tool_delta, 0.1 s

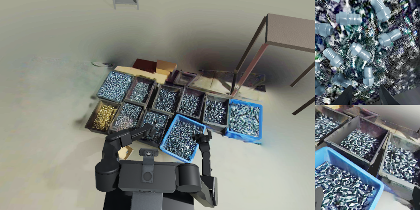R 360 1240 569, 5 36 93, 96 -27 6, 99. L -43 1416 621, 8 99 12, 81 1 -59, 30. Camera 1577, 1 84 55, 100 -1 0

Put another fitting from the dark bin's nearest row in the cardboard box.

R500500500 L497504506500499500501
